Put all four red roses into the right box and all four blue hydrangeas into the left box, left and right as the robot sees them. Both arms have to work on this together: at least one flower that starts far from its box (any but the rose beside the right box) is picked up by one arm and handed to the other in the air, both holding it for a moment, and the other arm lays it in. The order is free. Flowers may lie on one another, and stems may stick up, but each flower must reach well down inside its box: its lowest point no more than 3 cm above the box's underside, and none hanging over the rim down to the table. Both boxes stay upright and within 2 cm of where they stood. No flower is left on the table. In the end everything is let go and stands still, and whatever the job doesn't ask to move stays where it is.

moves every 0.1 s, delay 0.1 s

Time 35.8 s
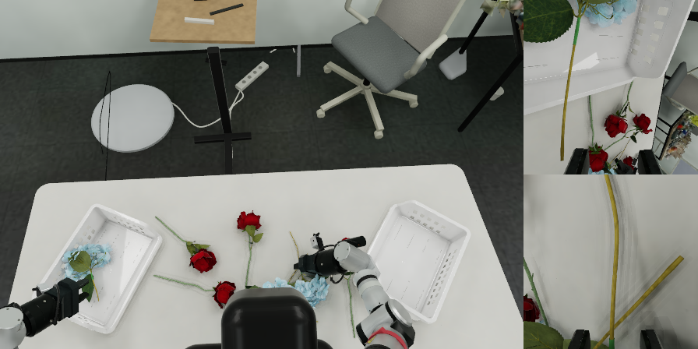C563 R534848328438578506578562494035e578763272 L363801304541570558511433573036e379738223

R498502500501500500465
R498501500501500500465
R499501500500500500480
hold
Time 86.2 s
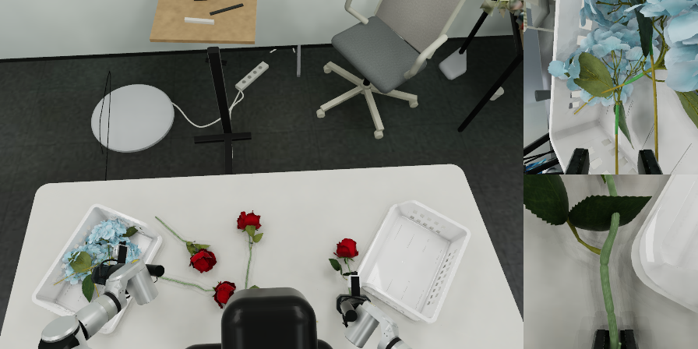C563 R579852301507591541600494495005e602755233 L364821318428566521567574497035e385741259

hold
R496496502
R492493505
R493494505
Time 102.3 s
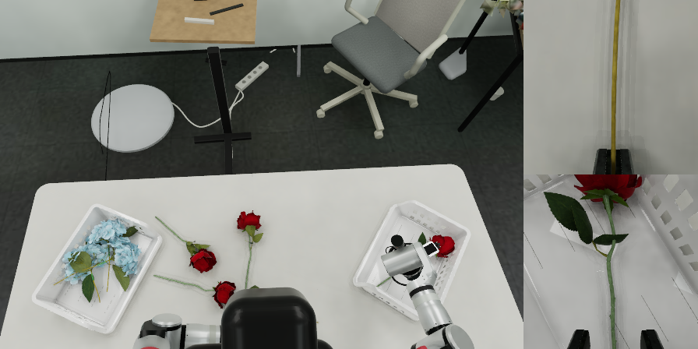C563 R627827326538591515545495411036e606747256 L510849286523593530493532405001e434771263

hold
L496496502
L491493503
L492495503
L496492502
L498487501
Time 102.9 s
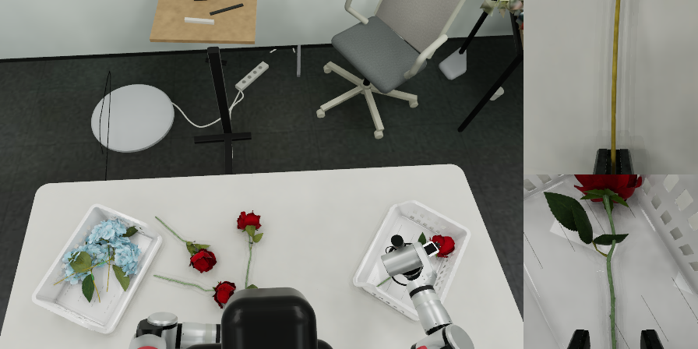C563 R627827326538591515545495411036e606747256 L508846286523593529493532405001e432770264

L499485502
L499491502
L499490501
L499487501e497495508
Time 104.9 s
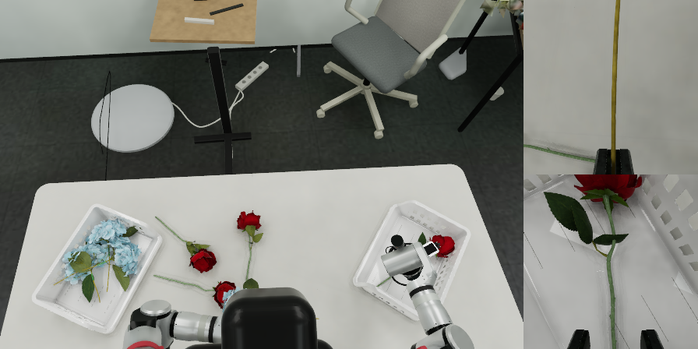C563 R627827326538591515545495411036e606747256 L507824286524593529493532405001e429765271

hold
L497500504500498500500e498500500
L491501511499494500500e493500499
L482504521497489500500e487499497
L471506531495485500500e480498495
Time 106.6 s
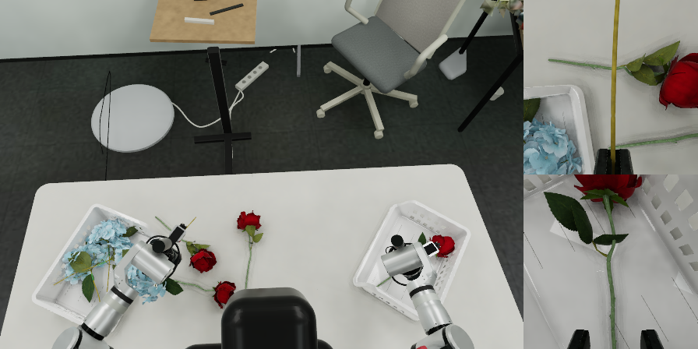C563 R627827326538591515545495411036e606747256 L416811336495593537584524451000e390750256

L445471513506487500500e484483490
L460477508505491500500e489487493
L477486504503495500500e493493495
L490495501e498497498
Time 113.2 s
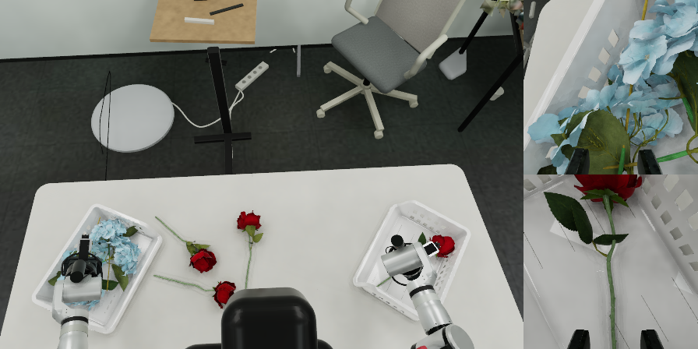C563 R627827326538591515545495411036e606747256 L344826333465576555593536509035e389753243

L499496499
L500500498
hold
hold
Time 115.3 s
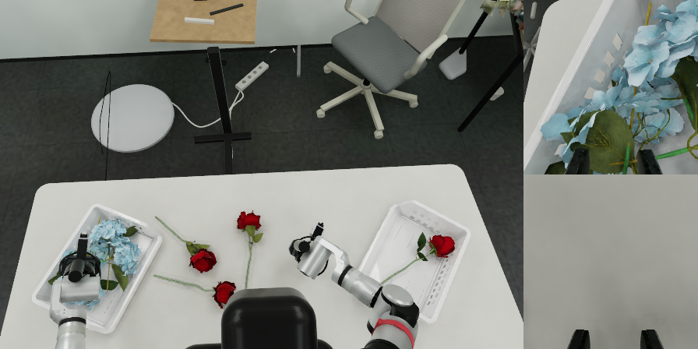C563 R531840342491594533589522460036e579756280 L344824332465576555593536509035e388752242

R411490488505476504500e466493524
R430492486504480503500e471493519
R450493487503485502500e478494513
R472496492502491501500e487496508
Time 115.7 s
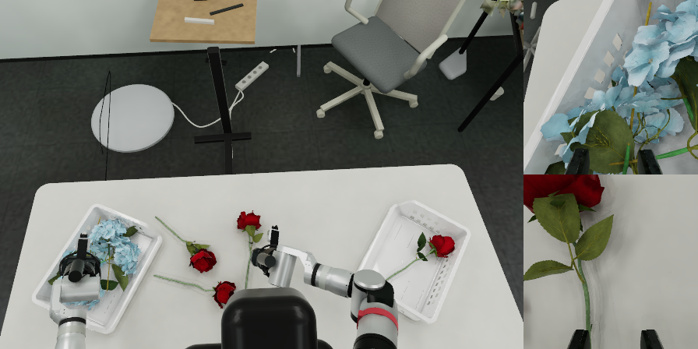C563 R496837335475591533595529492036e567753288 L344824332465576555593536509035e388752242

R488498497501496500500e494498503
R496499499
hold
hold
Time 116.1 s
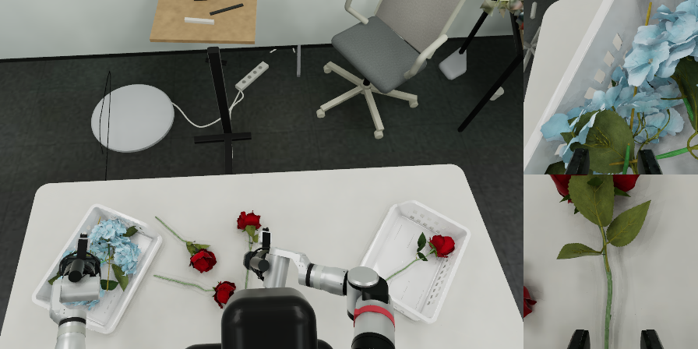C563 R494837334474591533595529496036e564753289 L344824332465576555593536509035e388752242

hold
hold
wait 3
R498505503
R497510505
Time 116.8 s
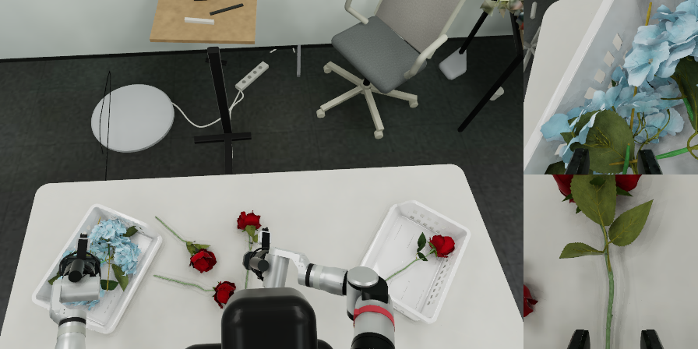C563 R493837334473590533595530496036e564753289 L344824332465576555593536509035e388752242

R496513505
R496509502
R496509503
R495511504
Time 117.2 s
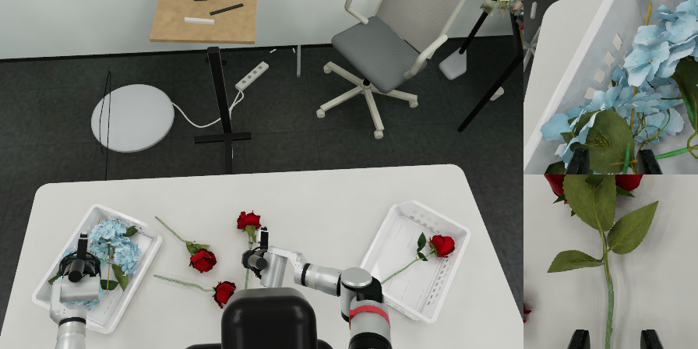C563 R492841337473590533595530496036e559754289 L344824332465576555593536509035e388752242

R496513505
R496509502
R496509503
R495511504
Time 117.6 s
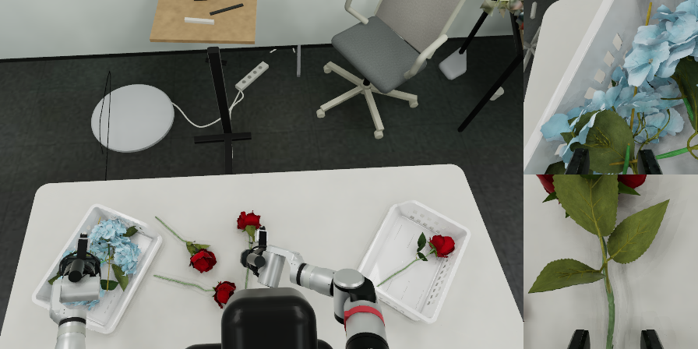C563 R490846339473590533595530496036e554755288 L344824332465576555593536509035e388752242

R495513505
R496509503
R497506501
R498505501
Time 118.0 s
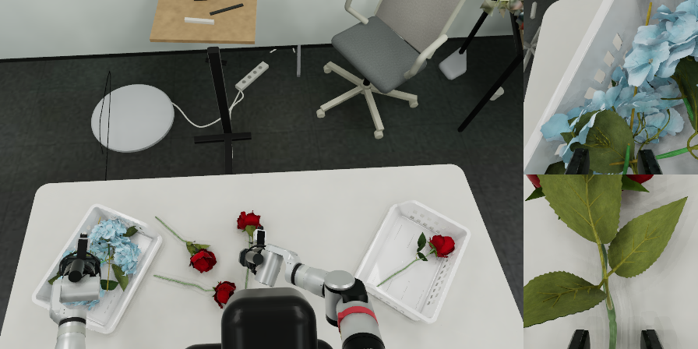C563 R489849340474591533595529496036e550756288 L344824332465576555593536509035e388752242

R498504501
R498503501
R499502500500501500464
R500501500500501500464
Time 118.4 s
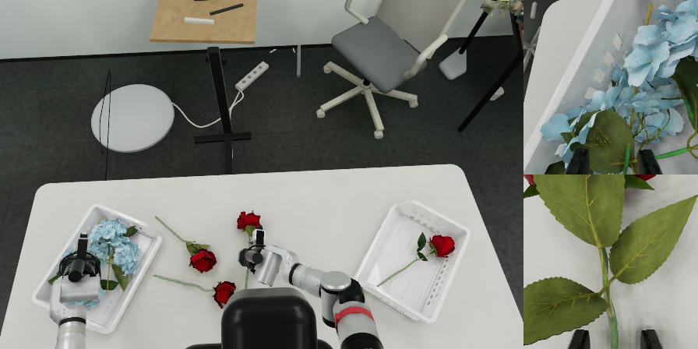C563 R488851341474590534595530495022e548757287 L344824332465576555593536509035e388752242

R500500499500500500479
R500500499499500500492
R501501499499500500492
R501501500500500500492
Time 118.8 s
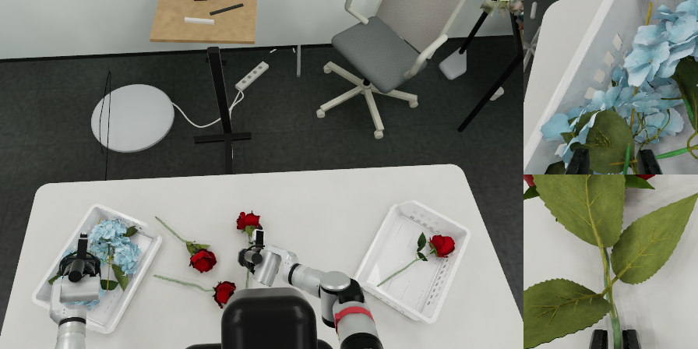C563 R488851340474591533595529495009e548757287 L344824332465576555593536509035e388752242

R505497499
R510494497
R511490499
R508488500
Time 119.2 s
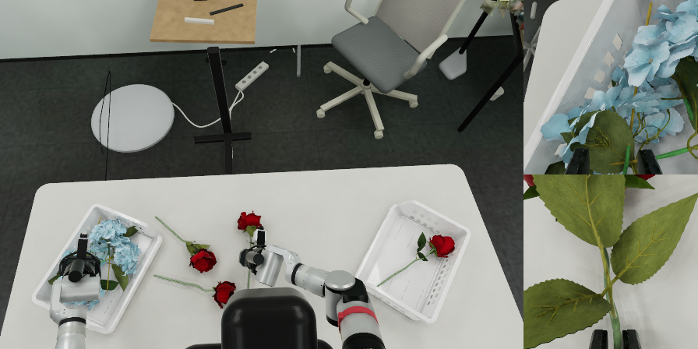C563 R490849340473591533595530496009e551756288 L344824332465576555593536509035e388752242

R504485501
R503490502
R502490502
R501488501
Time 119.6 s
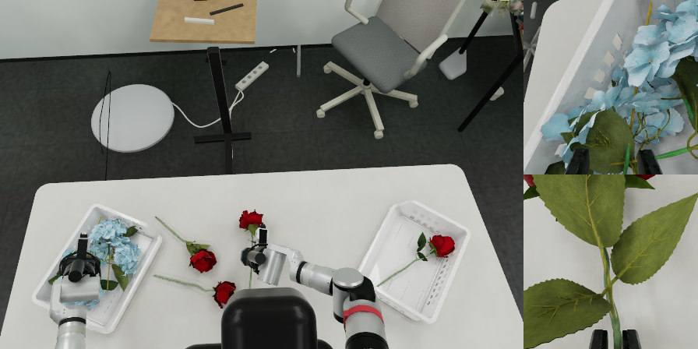C563 R491844339474591533595529495009e556755289 L344824332465576555593536509035e388752242

R501489502
R502494503
R502498502
hold
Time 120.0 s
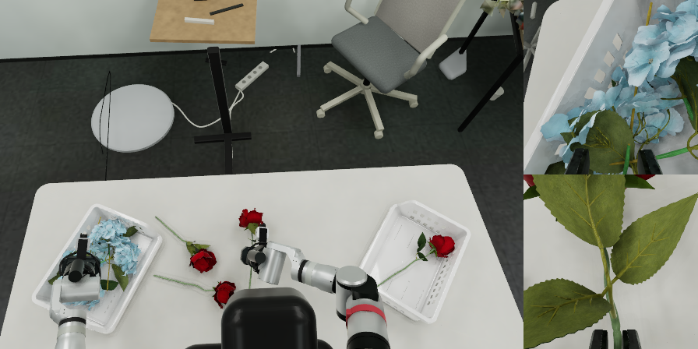C563 R491841340474591533595529496009e558753290 L344824332465576555593536509035e388752242

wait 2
R506500502499502500492e504500499
R520501504497506501492e512502496
R541503505494512502492e524504491
R563504507492517502492e535504487
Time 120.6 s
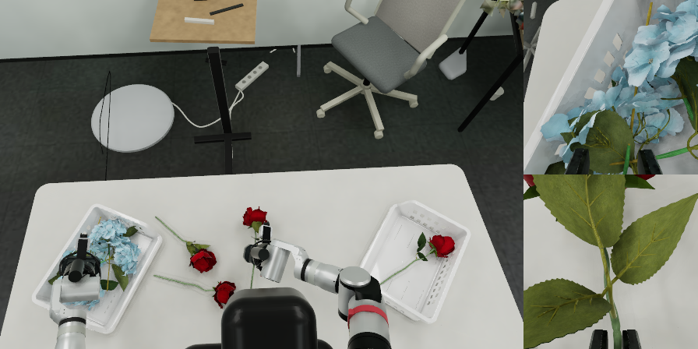C563 R498841342475592531594531486009e563754288 L344824332465576555593536509035e388752242

R579502507491519502492e542502482
R591498506491521502492e547500478
R599493503492522502492e549496474
R603487500494520501492e548492471
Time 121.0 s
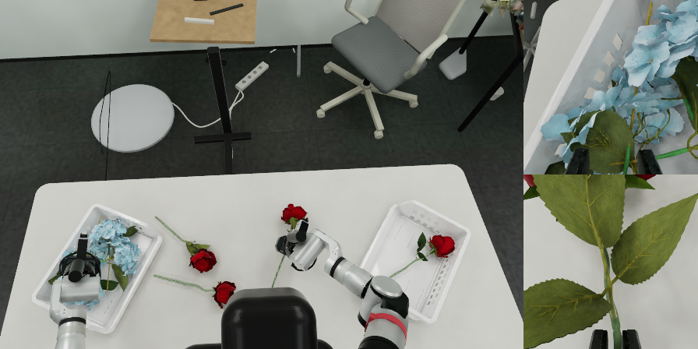C563 R532839346480594526585530457009e580753281 L344824332465576555593536509035e388752242

R600482497496518500492e545489471
R590478495498515500492e539486473
R576477494499511500492e532486476
R558480494500508499492e523488482
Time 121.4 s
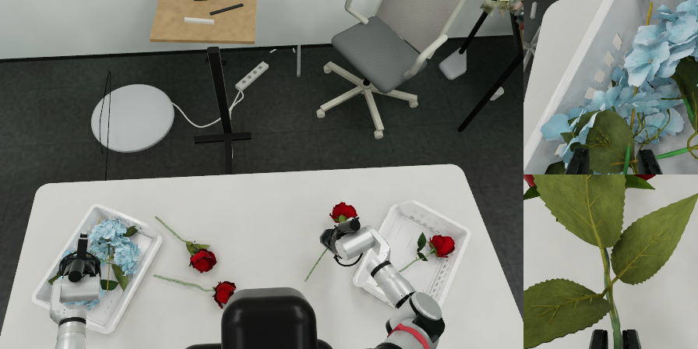C563 R564831346484595526575529440009e594750273 L344824332465576555593536509035e388752242

R535487495500505499492e514492489
R514495497e506496495
R503500499
hold
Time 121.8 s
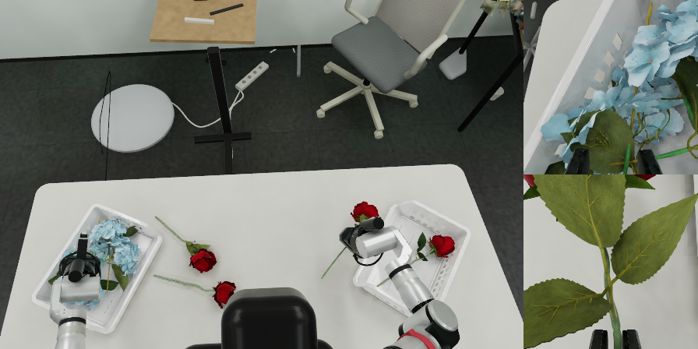C563 R577827346487595527571528436009e600746268 L344824332465576555593536509035e388752242

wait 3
R538506492500509500492e509496489
R613510475503524497492e524486470
R599508476501520496492e520488475
R584502473500516494492e515488480
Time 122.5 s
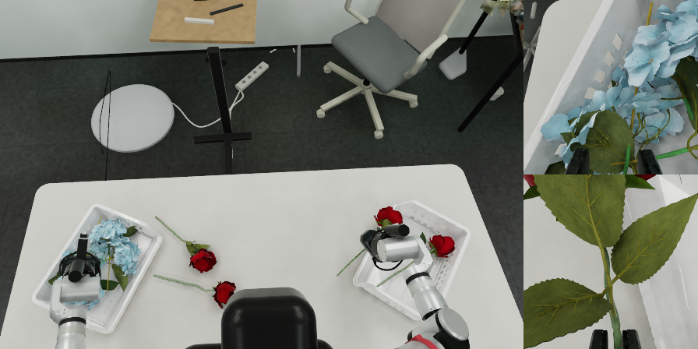C563 R606829340496595531557528423009e605744263 L344824332465576555593536509035e388752242

R539498489502508498492e507494490
R524500491500504498492
hold
hold
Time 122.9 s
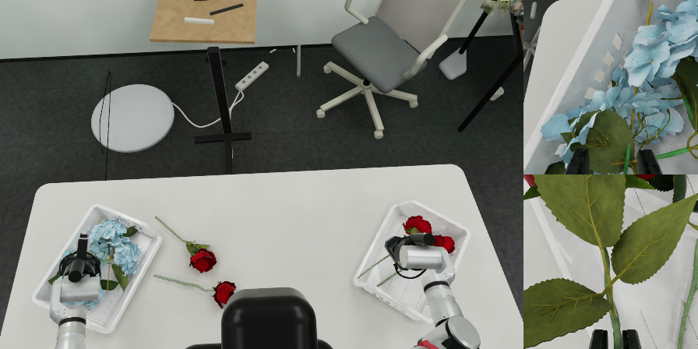C563 R616829338499594533552529419009e608742260 L344824332465576555593536509035e388752242

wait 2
R499506500
R499512500
R499513500
R499513500
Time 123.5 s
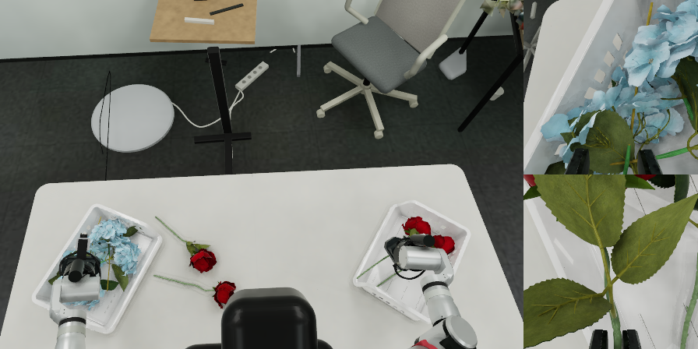C563 R616832338499594533552529419009e606744260 L344824332465576555593536509035e388752242

R499514500
R498514500
R498513500
R498514501
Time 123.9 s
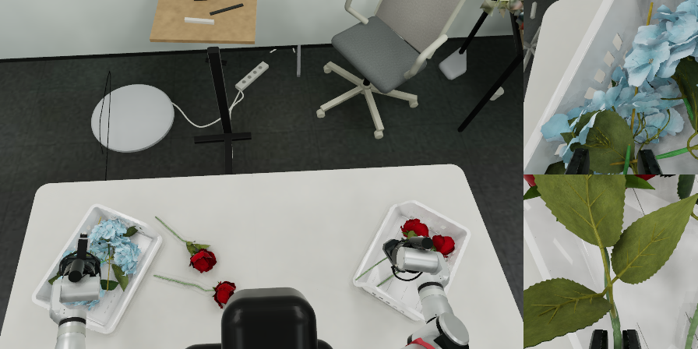C563 R616837338499594533552529419009e604747262 L344824332465576555593536509035e388752242

R499513500
R498510500
R499507500
R499505501
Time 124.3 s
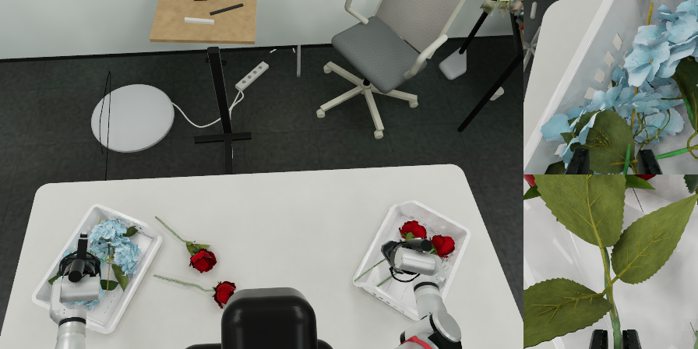C563 R616842338499594533552529419009e601749264 L344824332465576555593536509035e388752242

R499503501
R498501501500500500528
R499501500500500500528
R499501500500500499521
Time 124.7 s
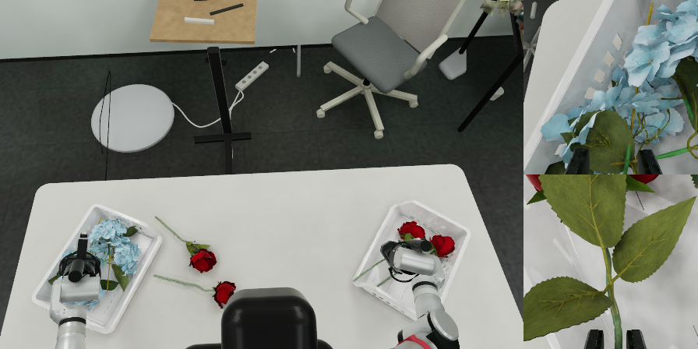C563 R616843338499594533551529419032e600750264 L344824332465576555593536509035e388752242

hold
hold
hold
hold
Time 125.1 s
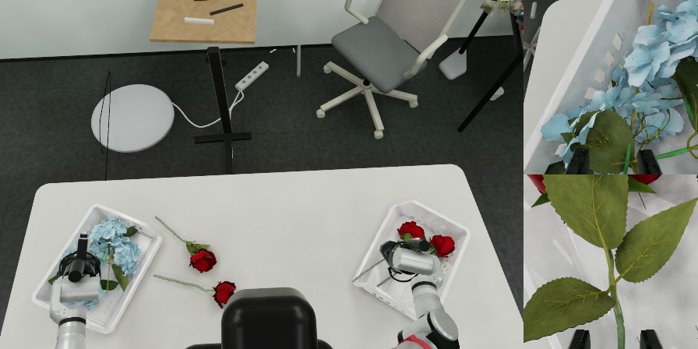C563 R616843338500594533552529419035e600750264 L344824332465576555593536509035e388752242

R501494497
R501488495
R503491496
R503491497
R501487497
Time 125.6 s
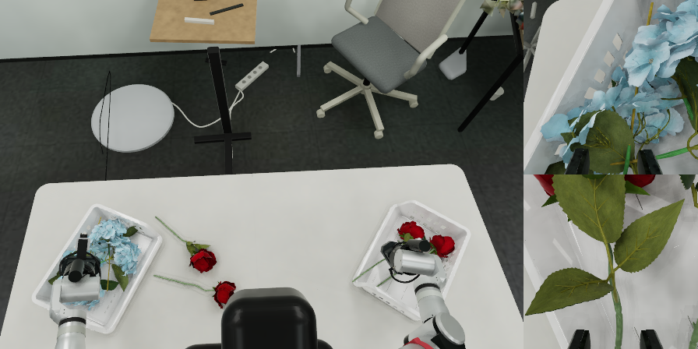C563 R615840337499594533552529419035e603748262 L344824332465576555593536509035e388752242

R502484497
R503489497
R503489499
R502486499
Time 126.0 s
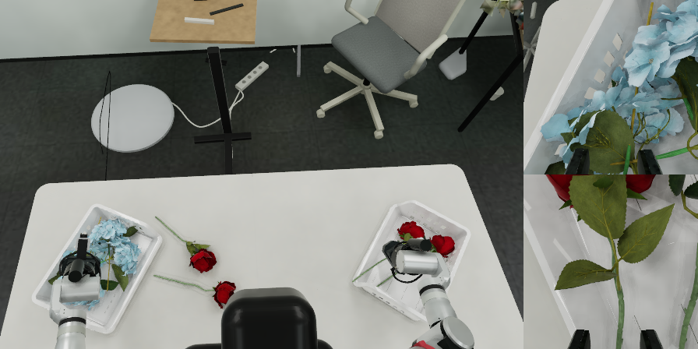C563 R615835336499594533552529419035e607744259 L344824332465576555593536509035e388752242

R502484500
R502488500
R502488500
R501486500
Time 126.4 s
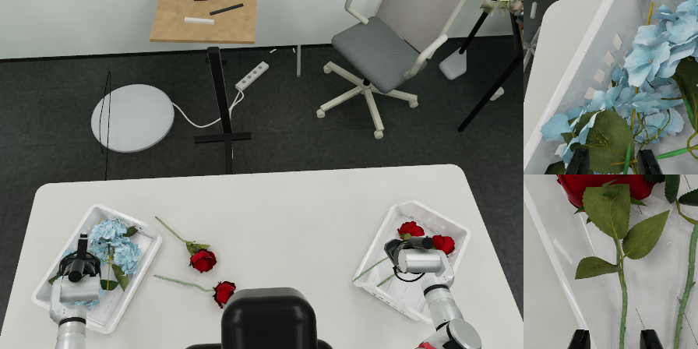C563 R616830336500594533552529419035e609742258 L344824332465576555593536509035e388752242

R501490500
R501496500
hold
hold
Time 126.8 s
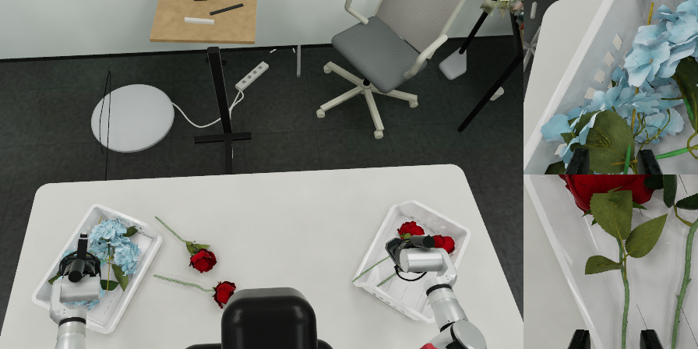C563 R616827336500594533552529419035e610740257 L344824332465576555593536509035e388752242

hold
L502500500500500499500e499499499
L509501499500499497500e499499498
L519501497499497495500e498499495
L527502494498496493500e498499493
L533501492498495492500e498499492
